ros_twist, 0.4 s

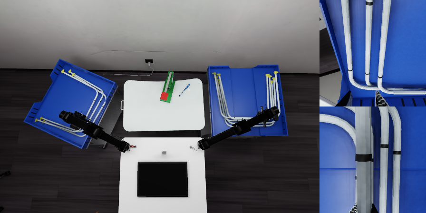R 207 -830 77, -3 -28 -96, -100 0 3, 13. L 267 654 142, 30 -10 -95, 44 90 4, 25. Camera 6 3 1712, 20 1 -98, -3 -100 -2

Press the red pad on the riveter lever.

right_twist: {linear: {x: -0.013, y: 0.003, z: 0.027}, angular: {x: -0.01, y: 0.00, z: 0.00}}
right_gripper: {position: 0.000}
left_twist: {linear: {x: -0.001, y: 0.000, z: -0.002}, angular: {x: 0.01, y: 0.01, z: 0.00}}
left_gripper: {position: 0.025}
